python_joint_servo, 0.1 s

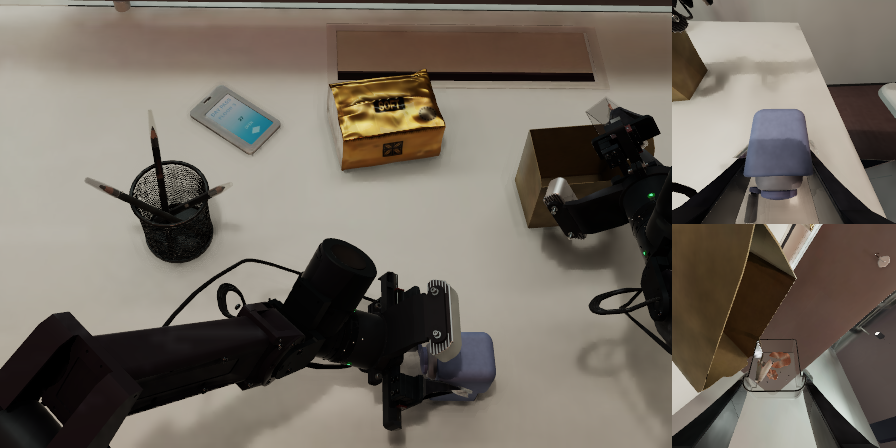R joints -2 107 65 26 -3 -126, 558 -312 179, 96 2 -28, 22 59 78, 55. L joints -41 124 76 9 39 29, 331 -130 52, 2 -88 -48, -100 -3 2, 57. Camera 27 4 866, 50 0 -87, 5 -100 3
right.servo_j([-0.027, 1.860, 1.142, 0.462, -0.056, -2.206])
right.gripper.move(0.055)
left.servo_j([-0.713, 2.157, 1.327, 0.150, 0.679, 0.509])
left.gripper.move(0.057)

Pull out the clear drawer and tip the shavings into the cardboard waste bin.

right.servo_j([-0.021, 1.854, 1.145, 0.504, -0.027, -2.716])
right.gripper.move(0.045)
left.gripper.move(0.045)
